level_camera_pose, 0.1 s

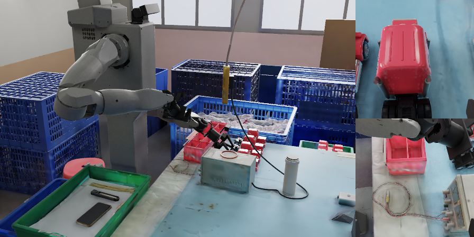R 16 624 1711, 34 67 66, 88 1 -47, 89. L 287 851 1843, 77 57 -28, -35 0 -94, 88. Camera 962, 0 34 94, 100 0 0
R504656678534567566588501453089 L572713711577557472465500406088

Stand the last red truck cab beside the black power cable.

R504656678534567566588501453090 L568711713577558473466500406090
